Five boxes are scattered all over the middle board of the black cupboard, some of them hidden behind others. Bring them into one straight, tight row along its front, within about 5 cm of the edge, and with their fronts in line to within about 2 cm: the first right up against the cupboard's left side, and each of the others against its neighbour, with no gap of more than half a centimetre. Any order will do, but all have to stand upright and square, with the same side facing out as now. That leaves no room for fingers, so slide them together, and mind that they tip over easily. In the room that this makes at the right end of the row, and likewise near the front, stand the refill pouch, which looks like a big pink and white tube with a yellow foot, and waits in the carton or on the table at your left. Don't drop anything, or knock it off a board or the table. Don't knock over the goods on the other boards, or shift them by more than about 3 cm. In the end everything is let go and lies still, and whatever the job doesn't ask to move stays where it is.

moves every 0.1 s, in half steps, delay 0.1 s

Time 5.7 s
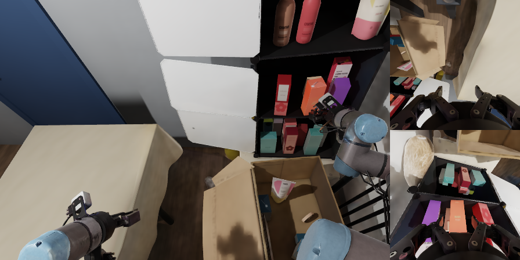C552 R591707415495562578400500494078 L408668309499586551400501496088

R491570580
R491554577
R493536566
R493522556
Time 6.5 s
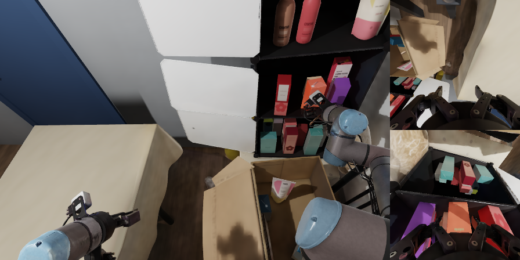C552 R590717429496562578400500494065 L408668309499586551400501496088

R497498502500500500476
R496498501500500500488
R496498501500500500488
R496498501500500500488
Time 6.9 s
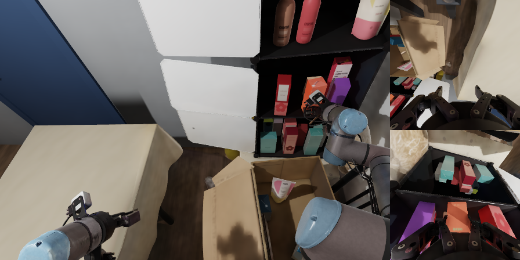C552 R590717429496562578400500494053 L408668309499586551400501496088

hold
hold
hold
hold
hold
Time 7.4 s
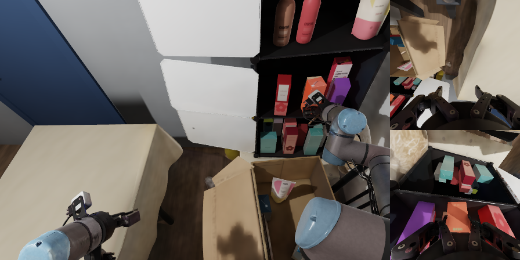C552 R589717429496562578400500494053 L408668309499586551400501496088

hold
R496492495500502500490
R494482492500504500490
R473484485500512500490
R455488481500520500490
R428492475500530500490
R410496471502538499490
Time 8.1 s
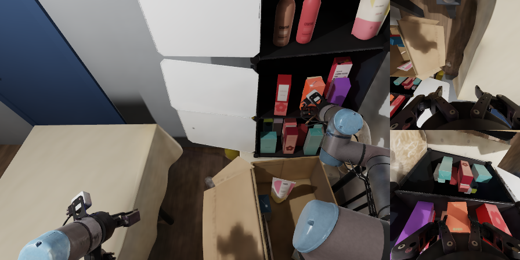C552 R586715427499562578400500499053 L408668309499586551400501496088

R409498477502536499490
R418500485502530499490
R434502496503520500490
R445502504501512502490
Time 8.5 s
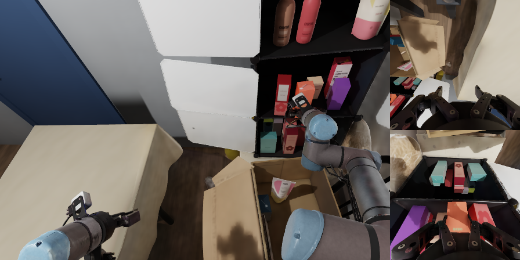C552 R575715425511562578401500514053 L408668309499586551400501496088

R456502511500506500490
R463502514
R465504517
R467504516
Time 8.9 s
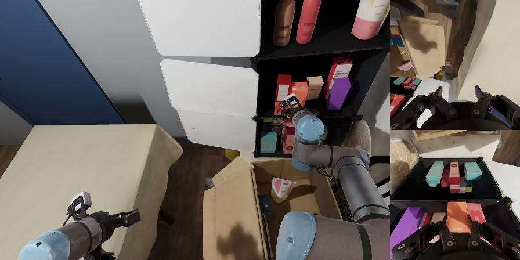C552 R570715426513562578401500516053 L408668309499586551400501496088

R467504516
R467504516
R468504517
R468506517
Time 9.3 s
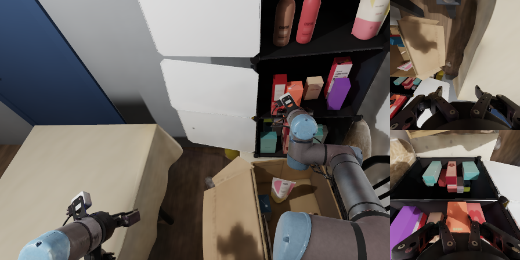C552 R565715428513562577401500516053 L408668309499586551400501496088

R468506517
R468504517
R468504517
R467504516
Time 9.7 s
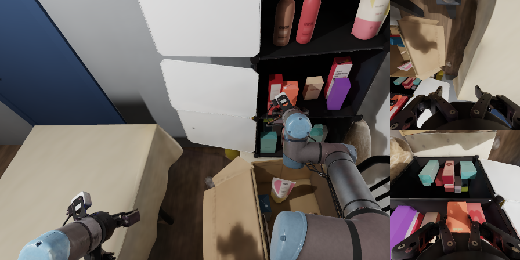C552 R561715430513562577401500516053 L408668309499586551400501496088

R467504516
R467506516
R468506517
R468506517
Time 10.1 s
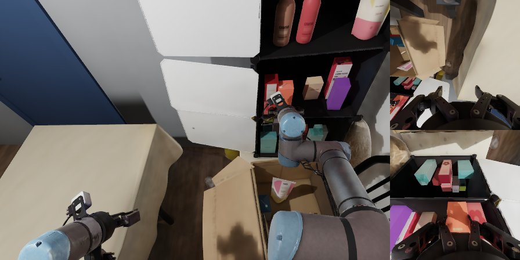C552 R558715431513562577401500516053 L408668309499586551400501496088

R468504517
R468504517
R471508515
R476510511
